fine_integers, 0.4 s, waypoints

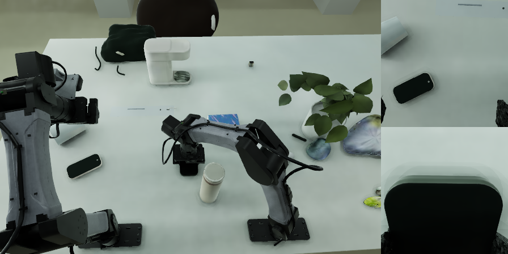R 252 15 14, 0 -1 -100, -1 -100 1, 71. L 273 327 307, 48 1 -88, 2 -100 0, 94. Camera -118 35 826, 55 -3 -83, -4 -100 2
25216,1482,1439,31293,-118,-67,7064,27285,32672,30743,-30355,-338,-7832,9396

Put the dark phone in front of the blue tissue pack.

25137,1654,945,31365,-109,-204,9376,27277,32669,30744,-30356,-340,-7831,9400
